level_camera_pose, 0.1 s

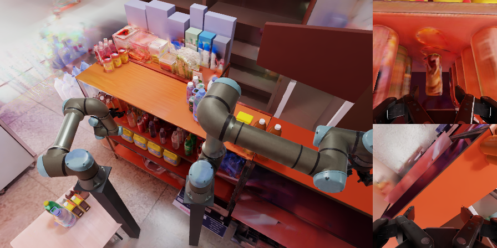R 663 787 406, 38 91 18, -26 -9 96, 88. L -577 1415 1310, 46 42 78, -86 0 50, 72. Camera 1541, 0 77 63, 100 0 0
R666697352538591518474491596088 L356854578546542578414500550072

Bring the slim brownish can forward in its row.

R666697352538591518475491596088 L365856592545545577414500550072
